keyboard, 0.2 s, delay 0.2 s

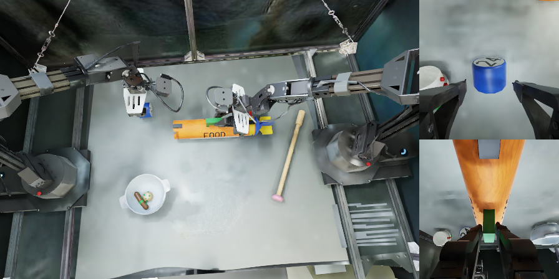R 14 745 311, -68 73 -4, 5 -1 -100, 16. L -241 769 381, 0 100 0, 6 0 -100, 60. Camera 835, -1 95 32, 100 1 0

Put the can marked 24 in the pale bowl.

R> x16 L> d1 f6 w1
